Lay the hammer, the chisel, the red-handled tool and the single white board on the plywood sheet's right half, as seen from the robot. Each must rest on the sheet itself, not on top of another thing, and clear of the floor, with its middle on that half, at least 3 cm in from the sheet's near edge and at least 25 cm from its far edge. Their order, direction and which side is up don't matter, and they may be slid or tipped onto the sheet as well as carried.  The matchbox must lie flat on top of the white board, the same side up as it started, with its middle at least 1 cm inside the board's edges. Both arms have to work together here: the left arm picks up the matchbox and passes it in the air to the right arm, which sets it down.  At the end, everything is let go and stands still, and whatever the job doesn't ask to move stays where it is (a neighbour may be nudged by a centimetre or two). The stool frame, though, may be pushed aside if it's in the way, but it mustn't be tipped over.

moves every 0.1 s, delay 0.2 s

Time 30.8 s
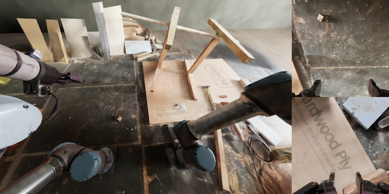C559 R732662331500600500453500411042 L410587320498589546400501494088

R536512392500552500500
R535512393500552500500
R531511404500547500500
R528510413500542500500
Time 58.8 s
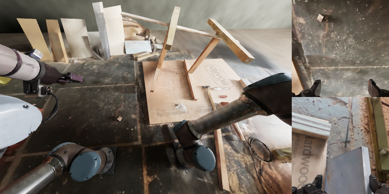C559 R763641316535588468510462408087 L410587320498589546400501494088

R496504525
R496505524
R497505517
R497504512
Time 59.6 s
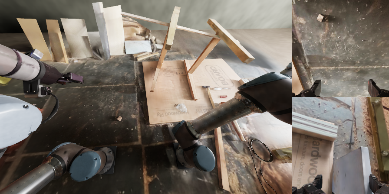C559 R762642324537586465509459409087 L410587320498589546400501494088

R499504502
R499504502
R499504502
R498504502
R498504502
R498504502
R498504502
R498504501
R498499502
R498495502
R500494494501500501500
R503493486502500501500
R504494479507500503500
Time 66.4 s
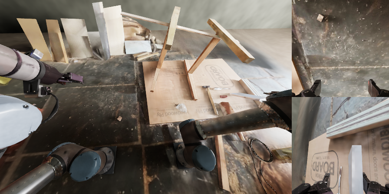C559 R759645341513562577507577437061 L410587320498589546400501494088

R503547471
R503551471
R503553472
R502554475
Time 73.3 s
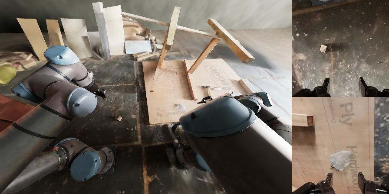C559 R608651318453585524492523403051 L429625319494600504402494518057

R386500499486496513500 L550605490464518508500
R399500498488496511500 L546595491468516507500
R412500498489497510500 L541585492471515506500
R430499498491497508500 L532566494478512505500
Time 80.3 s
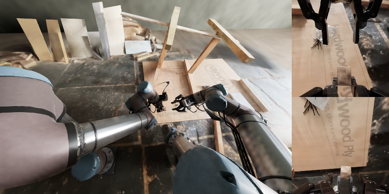C559 R558651317436577502496500400051 L542661317550587496493500400027

L504500501
L503500501
hold
hold
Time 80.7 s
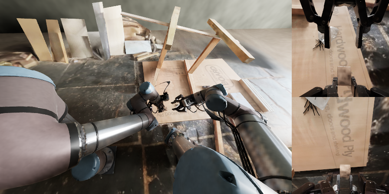C559 R558651317436577502496500400051 L543661317550587498496500400027

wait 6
R498503499
R496506499
R489514499
R483521499
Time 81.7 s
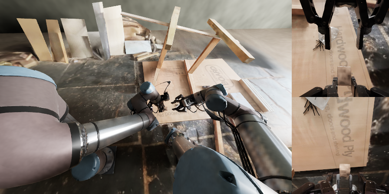C559 R558651317436577502496500400051 L544661318550587498496500400027

R478526499
R476529499
R478526499
R482522499
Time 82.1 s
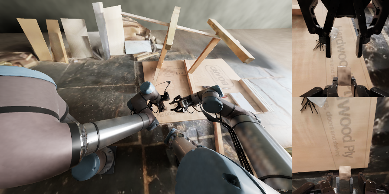C559 R555655317436577503496500400051 L544661318550587498496500400027

R487515499
R492510499
R495505499500500500460
R497503499500500500460
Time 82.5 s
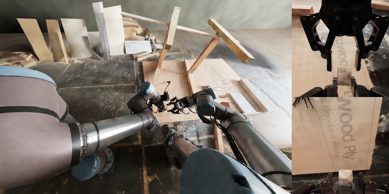C559 R550660317436577503496500400051 L544661317550587498496500400027

R498502499500500500460
hold
R499501499500500501464
R499501499500500501472
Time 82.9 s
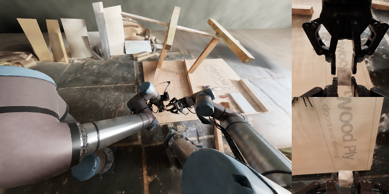C559 R549661317436577503496500400032 L544661317550587498496500400027

R500501500500500501472
R500501499499500500472
R500500499
R500500499
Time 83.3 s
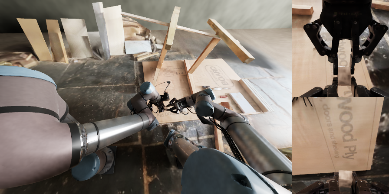C559 R549661317436577503496501400027 L544661317550587498496500400027

hold
hold
hold
hold
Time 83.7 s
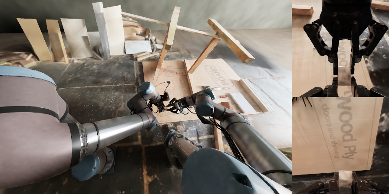C559 R549661317436577502496500400027 L544661317550587498496500400027

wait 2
L499500500500500500526
L498500500500500500526
L496497500500500500526
L493495500500500500526
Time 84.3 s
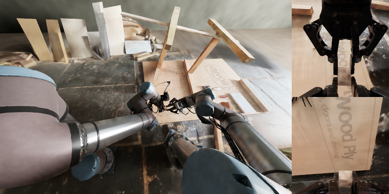C559 R549661317436577502496500400027 L544661317550587498496500400027

R505500500500501501490 L485487501500499500524
R511499500501502501490 L477484501500499500508
R527498500501506501490 L471478501
R542497499501508500490 L467475501
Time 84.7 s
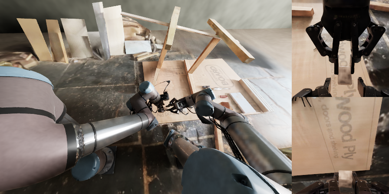C559 R550661317436577502496499400027 L543659318550586498496500400053

R564495498500513500490 L471478501
R582494496500516500490 L475482500
R597492496500519500490 L483489500
R607490496501521500490 L488495499
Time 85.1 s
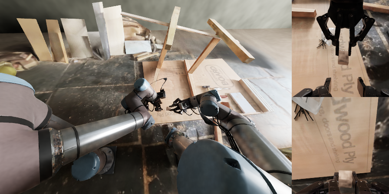C559 R559661317436577506490499401027 L536653318551586499496501400053

R612490495501522500490 L493499499
R615490494501523500490 L495501499
R616490494500523500490 L497502500
R617490495500523500490 L497503500
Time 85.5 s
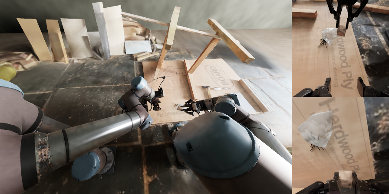C559 R583659316438577517473500404027 L533651318551586499496501400053

R618491497500523500490 L498503500
R618492498500523500490 L498503500
R619493501500523499490 L498503499
R619494503500524499490 L498503499
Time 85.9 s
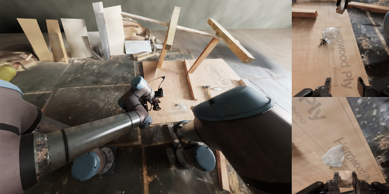C559 R611657316442576528456499410027 L533651318551586499496501400053

R619495507500524499490 L498503499
R619496509501524500490 L498503499
R619497512501524500490 L498503499
R619498514501524500490 L498502500
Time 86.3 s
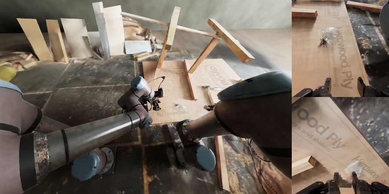C559 R639655317449577539439499421027 L533651318551586499496501400053

R619499517501524500490 L499502500
R618499520500524500490
R618500523500524500490
R617501525500524500490
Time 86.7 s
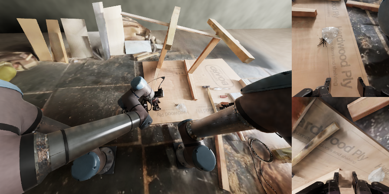C559 R667654320457577548425500434027 L533651318550586498496500400053

R616502527500524500490
R616502529501524499490
R616503530501524499490
R615503530501524499490
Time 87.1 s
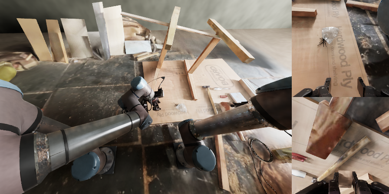C559 R694655326468577555413499450027 L533651318550586498496500400053

R615503531501524500490
R614503531501523500490
R611511531500522500490
R607519530500520500490
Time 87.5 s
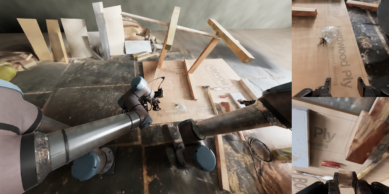C559 R722655333480577561405500469027 L533651318550587498496500400053

R590536526500516500490
R574551523501511500490
R555558518501507500490
R540560514501504500490
